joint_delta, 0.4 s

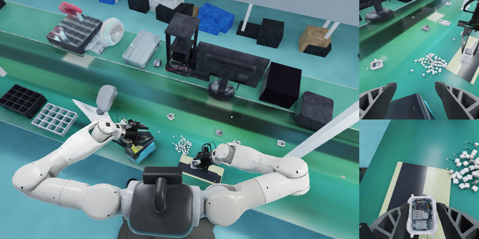R joints -149 19 109 -123 46 8 23, 267 -152 49, 6 59 -81, 100 -10 0, 36. L joints -8 -10 19 -121 -65 24 -30, 379 116 202, 27 -71 -65, -94 -35 0, 51. Camera -109 -44 1219, 49 -1 -87, 1 -100 2

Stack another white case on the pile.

R554458487479492536535524 L500500500500500500500501
